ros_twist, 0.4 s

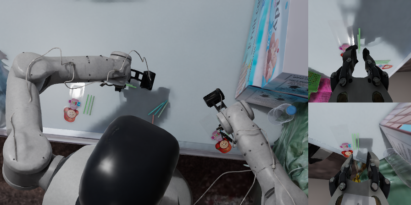R 391 -240 95, 10 -7 -99, 82 -55 12, 40. L 365 195 39, 0 0 -100, -98 -19 0, 14. Camera 111 -56 1737, 14 6 -99, 41 -91 0

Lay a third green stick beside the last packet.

right_twist: {linear: {x: 0.000, y: 0.000, z: 0.000}, angular: {x: 0.00, y: 0.00, z: 0.00}}
right_gripper: {position: 0.040}
left_twist: {linear: {x: -0.026, y: -0.134, z: 0.022}, angular: {x: 0.01, y: 0.00, z: 0.93}}
left_gripper: {position: 0.014}
